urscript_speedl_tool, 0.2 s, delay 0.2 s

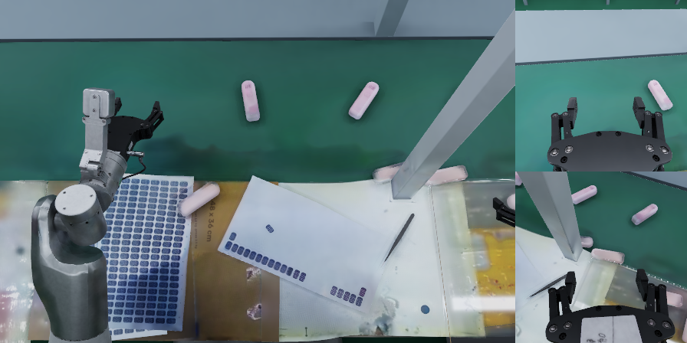R 433 817 254, -31 60 74, 91 -2 40, 70. L -221 847 434, 15 38 91, 99 -7 -14, 67. Camera 1052, 0 94 34, 100 0 0

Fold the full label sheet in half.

speedl(in_tool([0.000, 0.000, 0.000, 0.00, 0.00, 0.00]), a=5) # right
rq_move(0) # right
speedl(in_tool([-0.154, 0.011, -0.033, -0.03, -0.61, -0.13]), a=5) # left
rq_move(84) # left
